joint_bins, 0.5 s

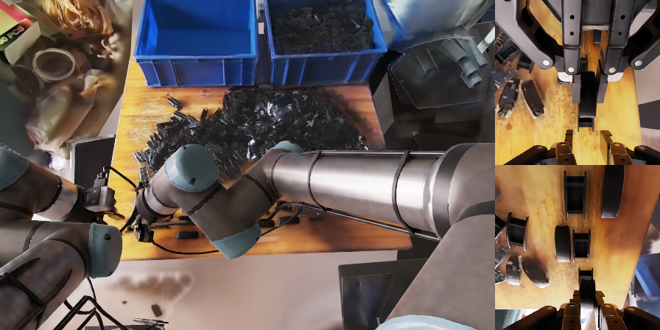R joints 134 -63 114 -164 -67 -42, 290 295 58, -1 53 -85, -100 -1 0, 18. L joints 85 -99 150 -143 -105 -95, 289 351 29, 0 -25 -97, -100 -1 0, 34. Camera 69 66 753, 46 -3 -89, -3 -100 2

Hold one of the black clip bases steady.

128 131 128 125 128 128 1 128 131 129 124 128 128 100
